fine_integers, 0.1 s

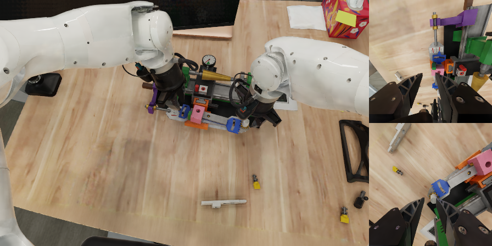R 469 -162 139, -1 2 -100, 68 74 1, 26. L 469 46 185, -6 -28 -96, 98 -20 0, 30. Camera 81 -15 802, 47 6 -88, 13 -99 0
46852,-16160,13883,-11373,-29132,-286,2608,46900,4583,18541,22714,18620,-3380,2972

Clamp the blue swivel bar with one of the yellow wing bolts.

44357,-17388,13936,-8439,-29680,-731,3066,44872,4800,21950,22294,18177,-3668,3578
